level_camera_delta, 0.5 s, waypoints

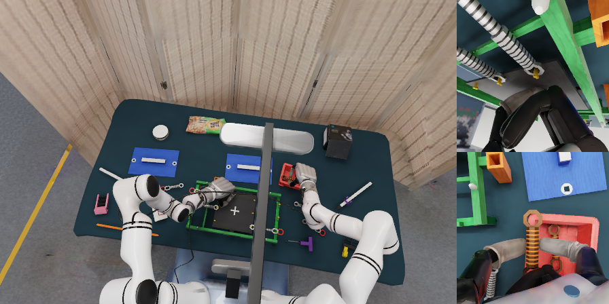R 285 1114 457, -33 94 7, 24 2 97, 12, tips 14 97 113, 5 114 148, -8 77 94, -25 82 78, -43 75 77. L 18 1146 359, 37 79 -48, 66 14 74, 0, tips 13 98 105, 43 105 136, 34 76 79, 51 74 70, 61 80 51. Camera 1205, 2 89 46, 100 -2 0

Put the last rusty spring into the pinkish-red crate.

R523521528501503500488t500500500 L500500500500500500499t500500500i500499500
